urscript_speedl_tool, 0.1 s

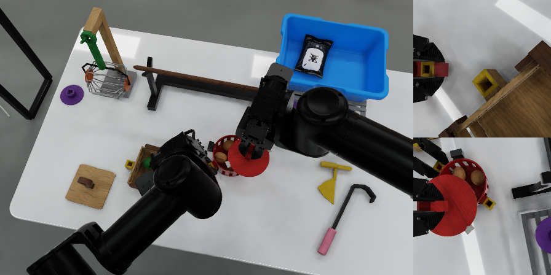R 107 754 287, 0 100 1, 91 1 -41, 14. L 2 867 277, 30 94 18, -50 0 87, 20. Camera 896, 0 92 39, 100 0 0

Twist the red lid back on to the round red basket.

speedl(in_tool([0.021, -0.046, 0.034, -0.02, 0.03, 0.17]), a=5) # right
rq_move(255) # right
speedl(in_tool([0.000, 0.000, 0.000, 0.00, 0.00, 0.00]), a=5) # left
rq_move(235) # left
